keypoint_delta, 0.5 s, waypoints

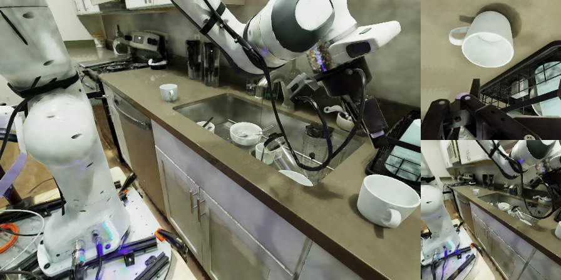R 326 209 361, 52 82 -24, 28 10 95, 88. Camera 368, 0 51 86, 100 1 0

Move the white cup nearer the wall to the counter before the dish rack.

R499505501502498499501500499
